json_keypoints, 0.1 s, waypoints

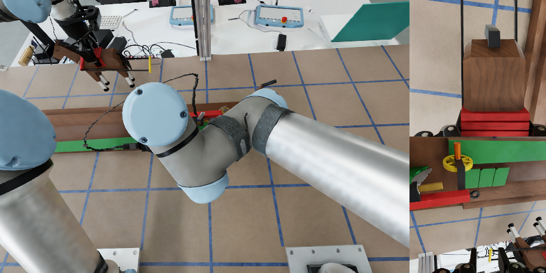R 513 135 286, 60 27 -76, -12 96 25, 27. L 798 423 211, 0 0 -100, -99 -13 0, 58. Camera 219 -14 696, 41 3 -91, -2 -100 -5
{"right": {"points": [441.2, 102.6, 376.6, 515.4, 112.6, 279.9, 509.8, 157.8, 291.8]}, "left": {"points": [798.4, 423.7, 331.0, 759.0, 418.4, 211.2, 836.8, 428.3, 210.8]}}

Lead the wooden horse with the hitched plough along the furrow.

{"right": {"points": [440.3, 103.4, 376.5, 514.9, 112.9, 280.0, 509.5, 157.9, 291.7]}, "left": {"points": [798.3, 424.7, 332.4, 779.2, 421.5, 212.4, 817.4, 426.2, 212.4]}}
